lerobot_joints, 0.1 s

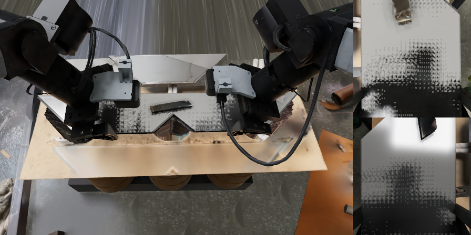R joints 22 98 75 -56 -23 -69, 301 -118 125, 2 43 -90, 100 5 5, 92. L joints -23 95 73 -54 21 63, 294 118 126, 6 -41 -91, -100 -3 -5, 92. Camera 48 7 562, 48 -3 -88, -2 -100 3
{"right_j1.pos": 21.9, "right_j2.pos": 97.7, "right_j3.pos": 75.1, "right_j4.pos": -55.7, "right_j5.pos": -23.0, "right_j6.pos": -69.1, "right_grip.pos": 93, "left_j1.pos": -23.4, "left_j2.pos": 95.1, "left_j3.pos": 72.6, "left_j4.pos": -54.0, "left_j5.pos": 20.9, "left_j6.pos": 63.1, "left_grip.pos": 93}

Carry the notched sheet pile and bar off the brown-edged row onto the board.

{"right_j1.pos": 25.1, "right_j2.pos": 85.9, "right_j3.pos": 66.2, "right_j4.pos": -52.5, "right_j5.pos": -21.3, "right_j6.pos": -64.9, "right_grip.pos": 52, "left_j1.pos": -27.0, "left_j2.pos": 84.2, "left_j3.pos": 64.4, "left_j4.pos": -50.6, "left_j5.pos": 19.7, "left_j6.pos": 59.4, "left_grip.pos": 51}
